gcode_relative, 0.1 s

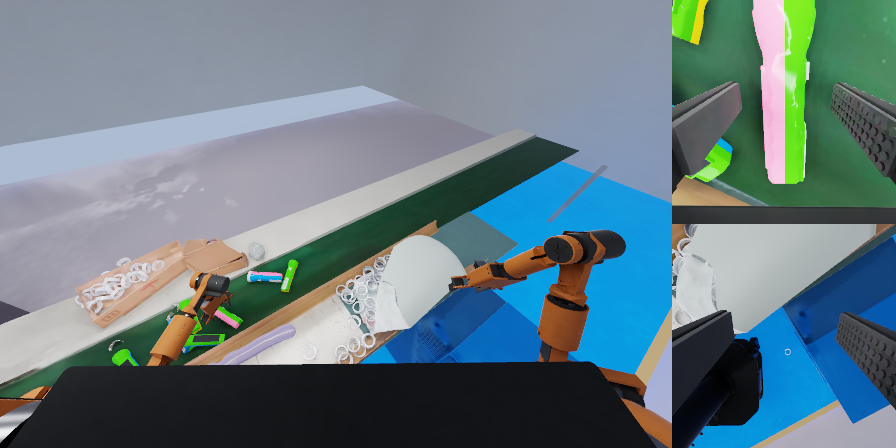R 374 -401 334, 27 2 -96, -3 -100 -3, 72. L 427 480 37, 9 17 -98, 88 -47 0, 67. Base. Camera 58 -1 950, 70 -1 -72, -1 -100 0

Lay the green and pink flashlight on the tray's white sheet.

T2 G91 G1 X-0.6 Y0.0 Z-6.7 A0.0 B0.0 C0.0 S65.8
